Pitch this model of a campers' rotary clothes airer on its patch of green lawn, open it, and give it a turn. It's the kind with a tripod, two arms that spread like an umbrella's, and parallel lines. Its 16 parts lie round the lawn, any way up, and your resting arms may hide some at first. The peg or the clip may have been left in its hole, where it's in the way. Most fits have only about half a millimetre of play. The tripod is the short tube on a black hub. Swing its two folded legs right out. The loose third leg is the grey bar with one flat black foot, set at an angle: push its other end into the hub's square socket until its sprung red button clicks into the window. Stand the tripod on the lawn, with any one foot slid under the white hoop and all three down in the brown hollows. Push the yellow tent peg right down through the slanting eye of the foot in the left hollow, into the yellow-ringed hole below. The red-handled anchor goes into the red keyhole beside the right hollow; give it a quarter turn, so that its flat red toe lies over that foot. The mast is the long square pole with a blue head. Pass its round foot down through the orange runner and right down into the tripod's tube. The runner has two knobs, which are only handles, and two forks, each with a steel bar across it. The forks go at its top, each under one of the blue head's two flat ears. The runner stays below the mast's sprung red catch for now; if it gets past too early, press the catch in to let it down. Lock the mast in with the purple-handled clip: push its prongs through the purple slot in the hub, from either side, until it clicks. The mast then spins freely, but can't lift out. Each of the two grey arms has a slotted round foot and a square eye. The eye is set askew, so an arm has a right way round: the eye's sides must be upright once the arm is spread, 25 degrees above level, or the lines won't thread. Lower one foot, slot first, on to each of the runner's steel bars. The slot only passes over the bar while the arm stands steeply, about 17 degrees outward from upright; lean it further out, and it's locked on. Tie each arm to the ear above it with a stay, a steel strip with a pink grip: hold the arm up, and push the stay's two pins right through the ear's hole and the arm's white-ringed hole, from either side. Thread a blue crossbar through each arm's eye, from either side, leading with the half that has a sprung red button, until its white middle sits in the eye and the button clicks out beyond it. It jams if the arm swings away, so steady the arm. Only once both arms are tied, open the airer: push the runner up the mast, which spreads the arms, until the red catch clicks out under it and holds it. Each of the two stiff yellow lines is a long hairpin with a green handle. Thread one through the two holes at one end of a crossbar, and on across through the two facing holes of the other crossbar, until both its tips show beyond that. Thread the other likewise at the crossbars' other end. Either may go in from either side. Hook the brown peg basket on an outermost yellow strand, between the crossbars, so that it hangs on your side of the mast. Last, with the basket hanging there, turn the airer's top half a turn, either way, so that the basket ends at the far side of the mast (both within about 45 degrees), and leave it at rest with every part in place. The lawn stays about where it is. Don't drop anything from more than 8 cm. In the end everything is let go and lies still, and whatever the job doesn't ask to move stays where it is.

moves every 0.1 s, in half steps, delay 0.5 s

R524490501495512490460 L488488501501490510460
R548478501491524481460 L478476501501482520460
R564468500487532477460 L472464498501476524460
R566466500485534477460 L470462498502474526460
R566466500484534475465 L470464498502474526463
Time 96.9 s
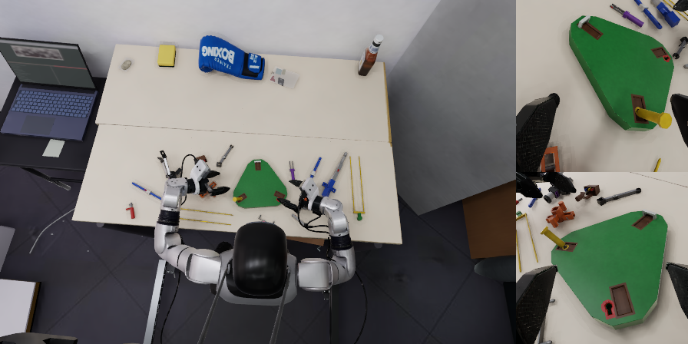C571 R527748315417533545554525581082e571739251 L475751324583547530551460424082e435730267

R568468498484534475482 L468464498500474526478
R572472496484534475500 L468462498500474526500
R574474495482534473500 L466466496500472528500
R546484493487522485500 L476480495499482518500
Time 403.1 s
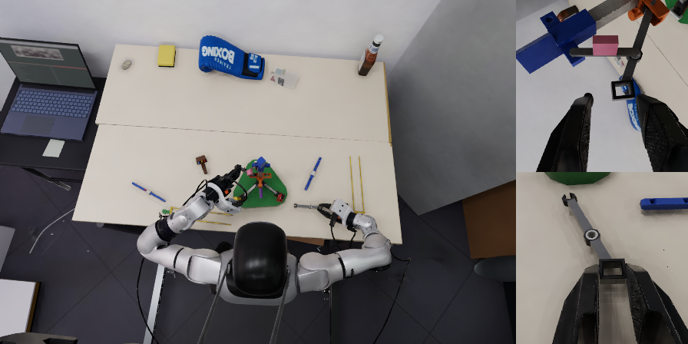C571 R561765304426551544551499586018e585707259 L488715320555541573444583496032e428718266

hold
hold
hold
hold
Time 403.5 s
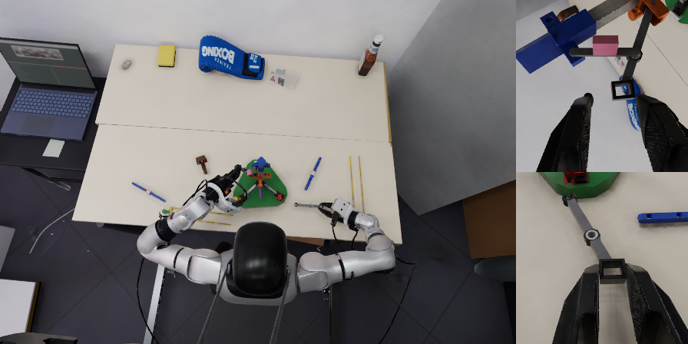C571 R560762304426551543550500586018e585704257 L488715320555541573444583496032e428718266

hold
hold
hold
R494472504508494494490 L503492486496504492468
R487442509513490489490 L506484470489508485468
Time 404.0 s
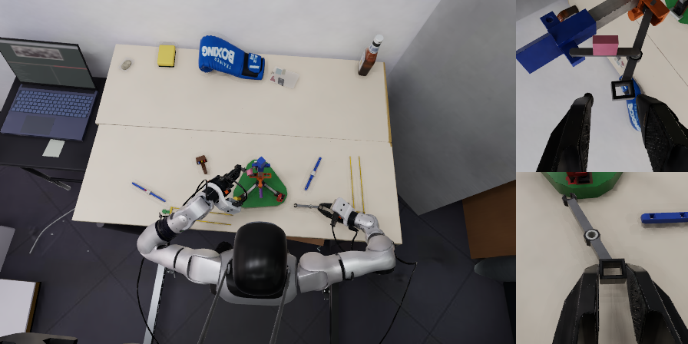C571 R560762303425551542550500587018e585704257 L488715320555541573444583496032e428718266

R480436507515488487490 L508480463489510481482
R468440506517482485490 L522478463484514475500
R463440510521476481490 L534480466480516469500
R461436514527474478490 L540484469476516465500
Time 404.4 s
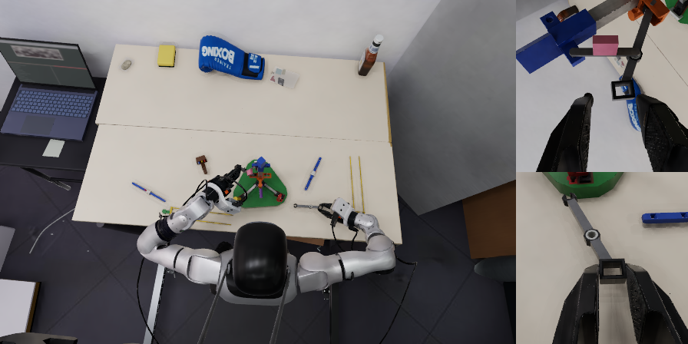C571 R560760303426552542549499587018e585702256 L488715320555541573444583495019e428718266

R461440514527472478490 L538490474474514464500
R463444514527474476490 L537496476472512464500
R463444516529474476490 L535496478472510464500
R463448516529474476490 L531498482472508464500
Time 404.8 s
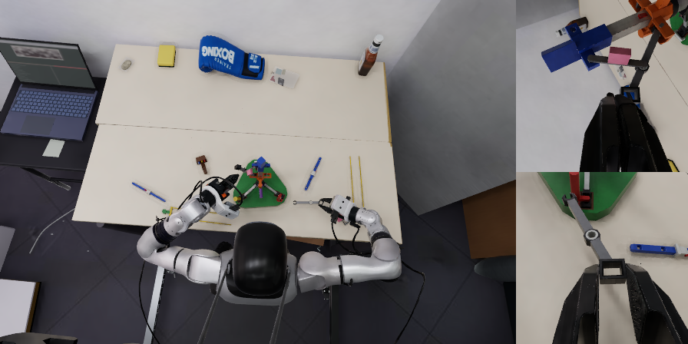C571 R557748305428554542540483590018e585695252 L491711314566538565457590491000e428720265

R463448518529474476490 L527500484472504464500
R463450518529474476490 L523502489472502464500
R465450518529474476490 L523504489470502464500
R465454518531474476490 L519506491470500466500
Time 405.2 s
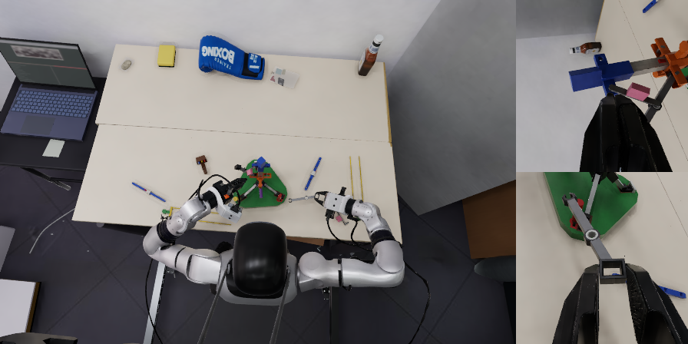C571 R551738308429558541522463590018e585691248 L497709311578531555477595478000e431724267

R463454518531474476490 L519506489470498466500
R463456518531474476490 L515508491470498466500
R463454518531472476490 L515508491470498466500
R465456520531474476490 L515512491470496468500
